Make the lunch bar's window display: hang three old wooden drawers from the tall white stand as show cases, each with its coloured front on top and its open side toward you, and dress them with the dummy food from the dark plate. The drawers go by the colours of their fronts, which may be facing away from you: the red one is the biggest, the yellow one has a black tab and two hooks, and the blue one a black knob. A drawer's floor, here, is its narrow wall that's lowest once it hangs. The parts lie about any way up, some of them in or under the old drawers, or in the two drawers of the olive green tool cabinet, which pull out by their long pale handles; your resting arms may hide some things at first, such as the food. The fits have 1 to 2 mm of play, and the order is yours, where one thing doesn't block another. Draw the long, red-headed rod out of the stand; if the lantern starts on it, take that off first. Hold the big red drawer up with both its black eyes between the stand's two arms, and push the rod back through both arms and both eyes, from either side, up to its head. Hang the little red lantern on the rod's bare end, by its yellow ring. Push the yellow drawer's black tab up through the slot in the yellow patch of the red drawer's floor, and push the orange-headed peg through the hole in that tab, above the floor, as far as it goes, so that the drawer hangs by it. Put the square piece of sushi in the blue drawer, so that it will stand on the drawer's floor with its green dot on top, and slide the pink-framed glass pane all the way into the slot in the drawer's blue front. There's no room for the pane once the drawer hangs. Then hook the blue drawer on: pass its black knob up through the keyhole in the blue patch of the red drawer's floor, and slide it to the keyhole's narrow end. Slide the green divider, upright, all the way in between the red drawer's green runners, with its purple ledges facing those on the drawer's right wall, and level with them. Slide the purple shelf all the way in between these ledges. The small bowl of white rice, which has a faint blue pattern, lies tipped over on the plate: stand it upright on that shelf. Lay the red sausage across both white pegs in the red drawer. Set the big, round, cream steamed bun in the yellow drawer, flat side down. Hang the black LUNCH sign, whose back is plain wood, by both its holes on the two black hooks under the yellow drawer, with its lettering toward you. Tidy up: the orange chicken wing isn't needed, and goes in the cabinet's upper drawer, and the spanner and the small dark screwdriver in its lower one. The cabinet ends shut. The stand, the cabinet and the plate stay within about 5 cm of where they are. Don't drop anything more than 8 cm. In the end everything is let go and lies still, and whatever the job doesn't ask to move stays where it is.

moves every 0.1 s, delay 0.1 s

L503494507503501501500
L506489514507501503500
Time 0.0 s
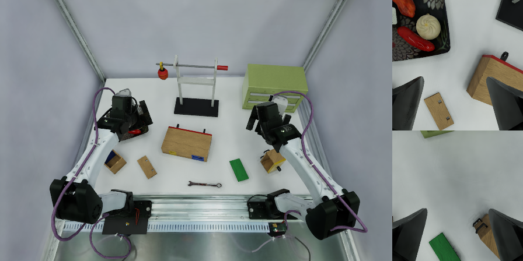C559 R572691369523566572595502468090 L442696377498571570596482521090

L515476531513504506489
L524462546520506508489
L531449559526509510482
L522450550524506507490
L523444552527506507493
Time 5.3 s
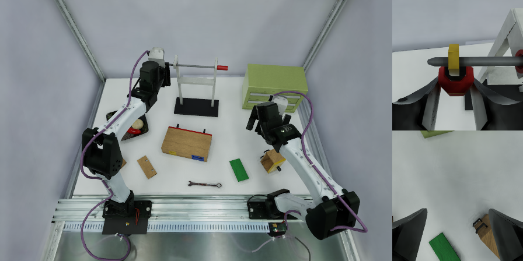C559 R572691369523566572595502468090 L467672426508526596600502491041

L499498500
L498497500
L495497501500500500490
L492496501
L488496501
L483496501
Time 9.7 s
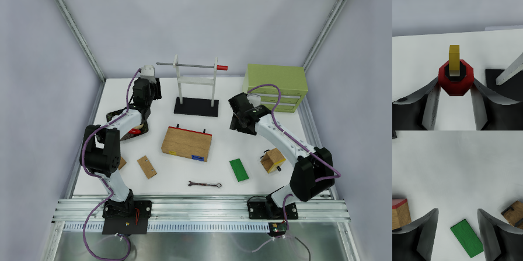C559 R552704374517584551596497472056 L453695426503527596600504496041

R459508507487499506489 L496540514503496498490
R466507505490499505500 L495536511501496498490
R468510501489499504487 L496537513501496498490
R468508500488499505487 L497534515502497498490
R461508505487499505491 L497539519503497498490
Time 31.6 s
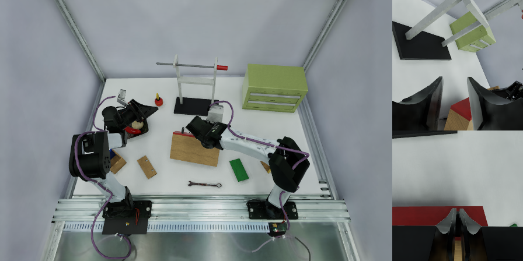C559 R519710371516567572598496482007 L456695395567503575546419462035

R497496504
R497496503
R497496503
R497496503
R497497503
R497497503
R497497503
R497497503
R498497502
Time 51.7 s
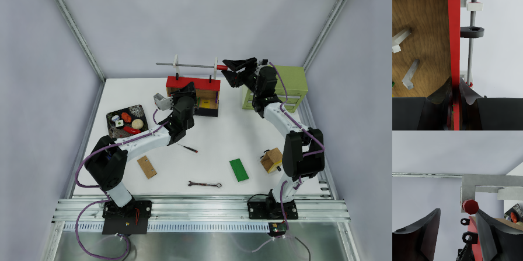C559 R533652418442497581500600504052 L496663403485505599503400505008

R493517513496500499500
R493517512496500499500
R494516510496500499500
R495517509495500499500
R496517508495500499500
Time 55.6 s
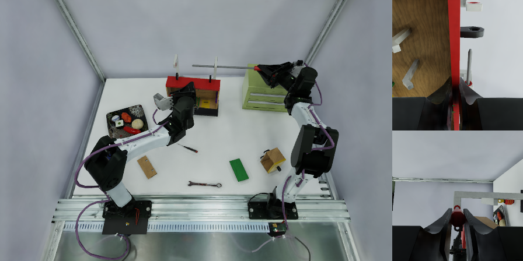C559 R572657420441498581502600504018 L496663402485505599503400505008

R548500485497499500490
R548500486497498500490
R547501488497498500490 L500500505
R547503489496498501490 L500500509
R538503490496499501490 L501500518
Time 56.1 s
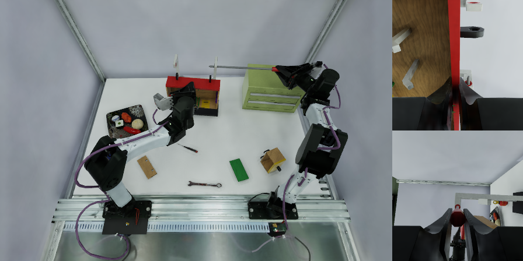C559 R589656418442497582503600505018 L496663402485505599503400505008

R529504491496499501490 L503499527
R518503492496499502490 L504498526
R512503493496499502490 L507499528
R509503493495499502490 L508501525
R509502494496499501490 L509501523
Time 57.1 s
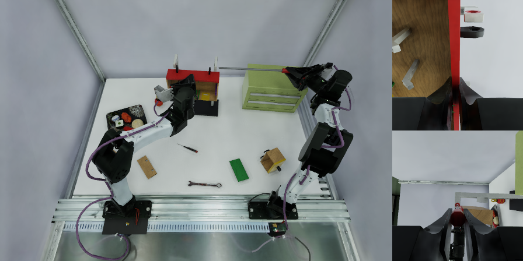C559 R598656416442499582502600503018 L495662413484505599502400505008

R497499499 L506502516
R495497500 L505502515
R495496500 L505501514
R495496500 L505500513
R494496499503500498490 L504500512
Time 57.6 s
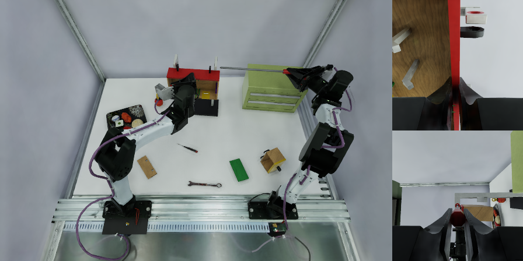C559 R599657416443501582500600499018 L496663415484505599502400505008

R494496499503500498490 L504501510
R494496499503500498490 L505501510
R493496499503500498490 L505501510
R493496499503500498490 L504502509
R493496499503500498490 L502503505
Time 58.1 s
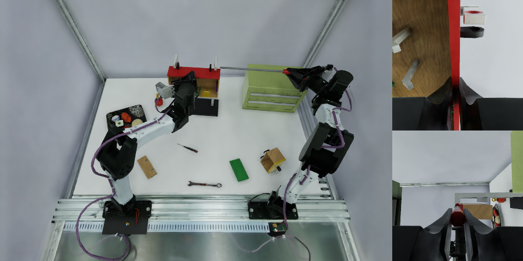C559 R599657416443501582500600499018 L496662417485504599501400505008

R493496499503500498490 L501501502
R494496499
R496497499 L500497500
R498498498 L500498499
R500498498
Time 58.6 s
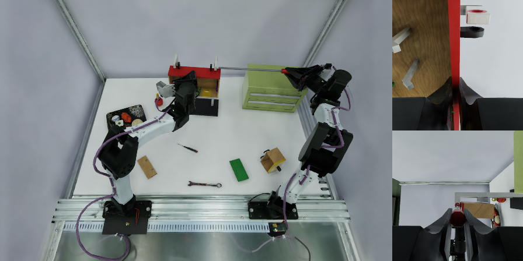C559 R597657416442500581501600501018 L497663418485505599502400505008

R500499498
hold
hold
hold
hold
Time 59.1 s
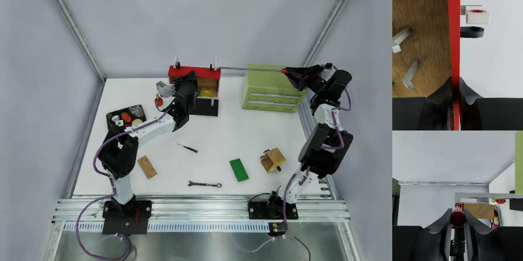C559 R597656416442499582502600503018 L497663418485505599502400505008

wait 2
L502501499501499500494
R500501501 L503501499501498501494
R499501502 L503501499
R499500503 L503501500
R498500504
R496500505 L502498500
R494500504 L502497500
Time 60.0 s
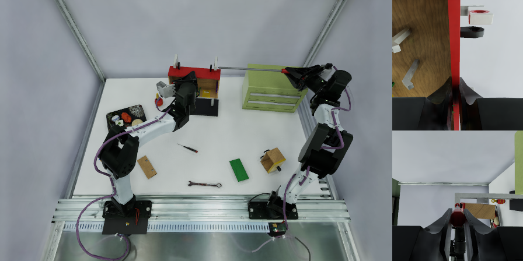C559 R597656416443499582502600502018 L497664418485505599503400506008

R493500504 L502497500
R494500504 L502497500
R494500503 L502497499
R495500502 L502497499
R495500502 L501497499
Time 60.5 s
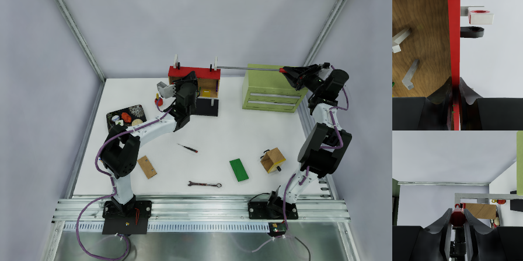C559 R595656417442499582502600502018 L497664418483504599503400505008

R497500501 L500498500
R497500500
hold
hold
hold
hold
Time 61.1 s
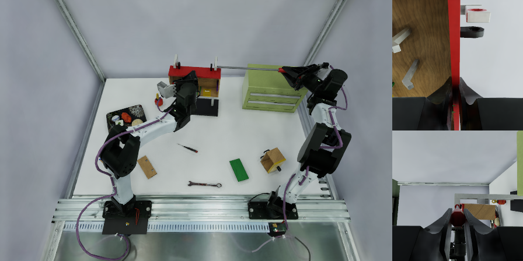C559 R594656417443499582502600502018 L497663418484504599502400504008

hold
hold
hold
hold
hold
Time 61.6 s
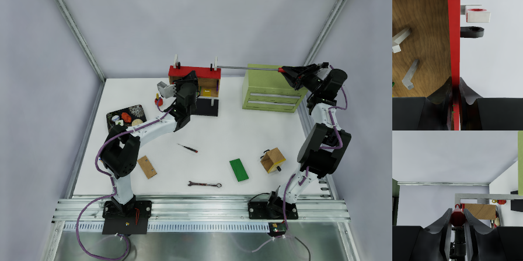C559 R594656417443499582502600502018 L497663418484504599502400504008

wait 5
R500500499
hold
R498499499
R496499500
R492499500
R490499501
R489499501
R489498501
R492499500
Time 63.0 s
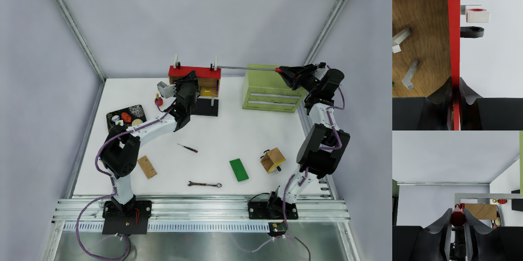C559 R591656417443500582502600502018 L497663418484504599502400504008

R492499500
R492499500
R493498500
R494498500
R495498500
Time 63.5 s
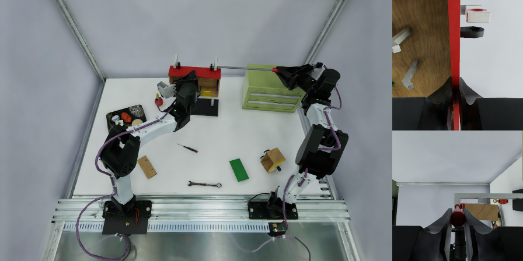C559 R588657418443500582502600501018 L497663418484504599503400504008

R497499499
R497499499
R498499499
R498499500
R498499500
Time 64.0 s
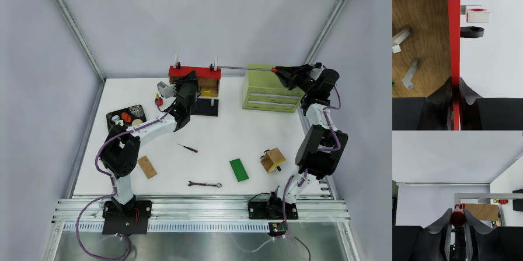C559 R587657418443500582502600501018 L497663418484504599503400504008

R499499500
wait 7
R498499501
R496499502
R491500504
R487501506501500501490
R480501507
R474501507
R469502506
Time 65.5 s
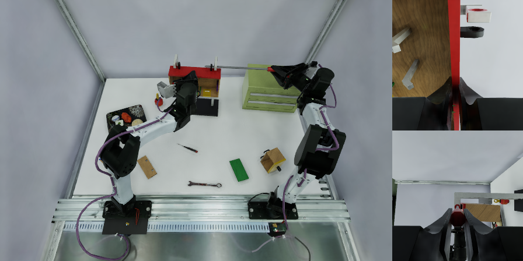C559 R582656419442499581502600503018 L497663418484504599502400504008

R467502506
R468500505
R471499504
R479499504500503500490
R484499503500503500490
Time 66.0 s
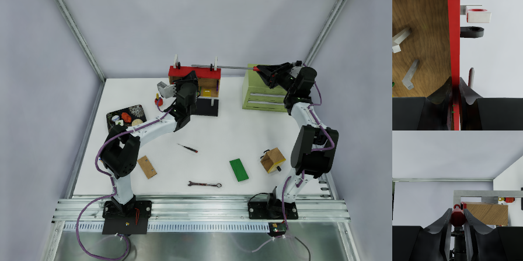C559 R568657420440499580501600502018 L497663418483504599502400504008

R488499503
R490500503
R492500502
R493500502
R495500502
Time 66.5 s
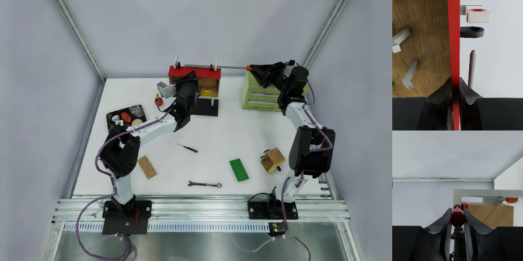C559 R562657420440499580502600502018 L497663418483504599503400504008

R494501502
R497501502
R497501501500502501490
R499501501
hold
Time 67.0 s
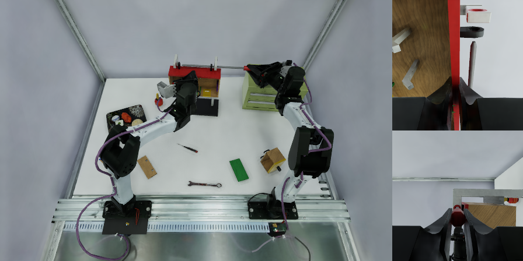C559 R559657420441499581502600502018 L497663418483504599503400504008

hold
hold
hold
hold
hold
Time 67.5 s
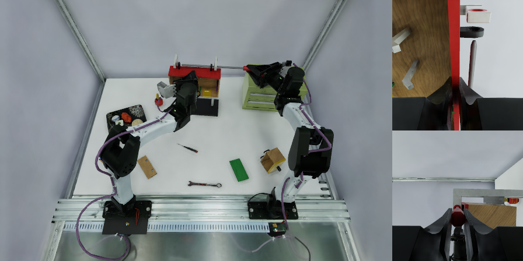C559 R559657420441499581501600503018 L497663418483504599503400504008

hold
R501500502
R501500502
R501500502
R502500502
R502500501
R502500501
R502500502
R501500501
R500500501
R498500502
R495500502
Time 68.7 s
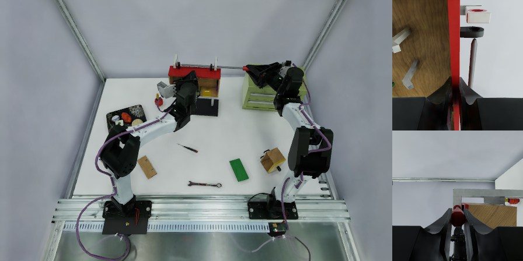C559 R558657420441499581501600503018 L497663418483504599503400504008

R493500502
R490500502
R488500501
R489500501
R489500501
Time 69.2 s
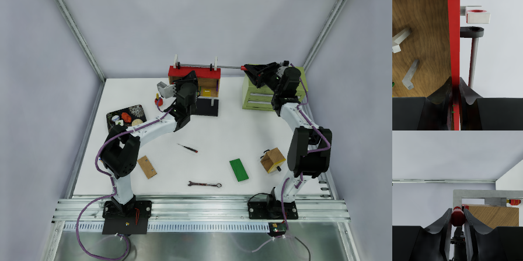C559 R556657421442499582501600502018 L497663418483504598502400504008

R490500501
R488500501
R487500501 L502500499
R487500500 L503501499
R488500500 L503501500
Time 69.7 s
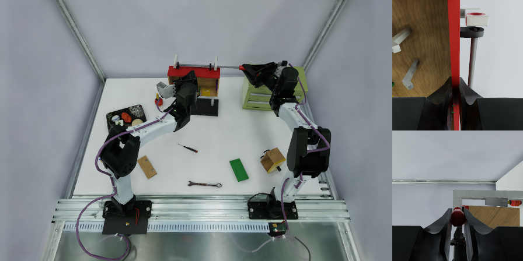C559 R554657421443498582501600502018 L496663418482503598502400504008

R491501500 L503501500
R493501499 L502501500
R494501499 L502501500
R494500499 L502501500
R494501499 L502501500
R494501499
R494501499
R495500499
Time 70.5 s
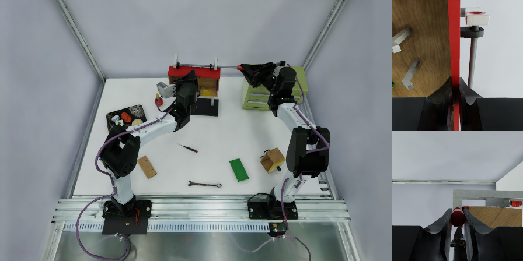C559 R552657421443498582501600503018 L496663418482503598502400504008

R496501499
R497500499
R497501499
R497500499
R498501499
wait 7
R500500500
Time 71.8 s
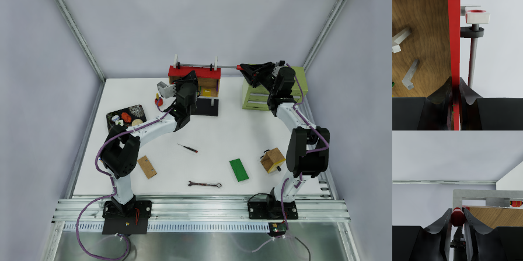C559 R552657421444499583501600502018 L497663418483503599502400504008

R503500500
R506500499
R509500499
R513500499
R515500500501501500490
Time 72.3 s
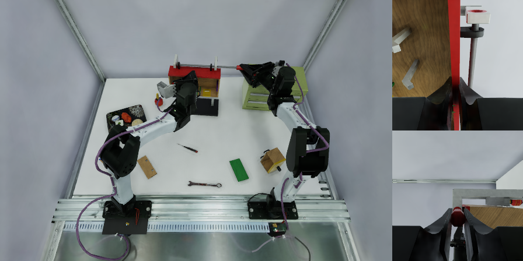C559 R552657421443499582501600502018 L497663418483504599503400504008

R515500500
R514500500
R515500501
R512500501
R510500502501503500490
